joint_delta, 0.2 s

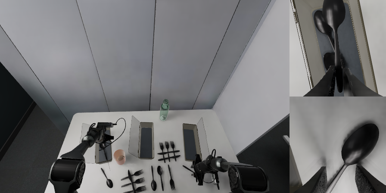R joints -6 91 -18 31 19 64, 182 -289 17, 11 16 -98, -98 17 -8, 36. L joints -6 102 -59 9 34 -13, 377 292 99, 31 9 -95, 4 -100 -8, 7. Camera -62 36 976, 68 -4 -73, -5 -100 1

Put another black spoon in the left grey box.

R500500501502499496501 L493541524524438467493
